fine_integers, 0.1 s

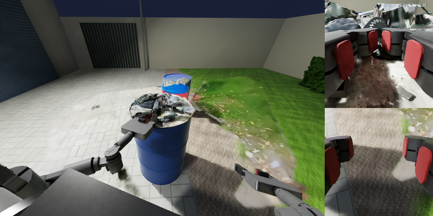R 705 -415 657, 75 -2 -67, 0 -100 2, 106. L 805 322 891, 98 -7 -16, -8 -100 -5, 11. Base. Head 18 33. Camera 127 16 1430, 80 26 -54, 31 -95 0
70498,-41467,65722,28512,48,12752,10600,80458,32152,89120,23857,-1426,20237,1113,0,0,0,3139,5744

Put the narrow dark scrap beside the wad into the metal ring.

70504,-41448,65728,28513,46,12758,10600,80428,32130,88895,23913,-1422,20173,0,0,0,4,3132,5742
